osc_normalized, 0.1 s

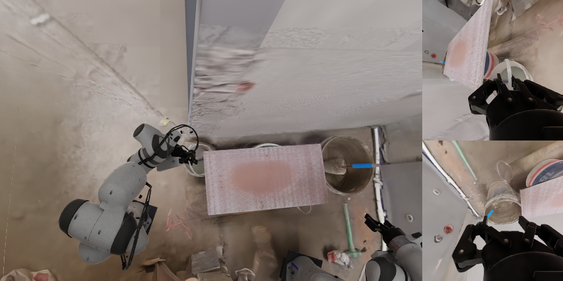R 346 -532 502, 48 1 -88, 0 100 1, 88. L 345 282 271, -10 -77 -64, -38 62 -69, 29. Camera 213 334 1624, 19 -7 -98, 31 -94 13

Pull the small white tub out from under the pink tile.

[0.000, 0.000, 0.000, 0.000, 0.000, 0.000, -0.99, 0.002, 0.001, -0.002, -0.007, 0.008, -0.005, 1.00]
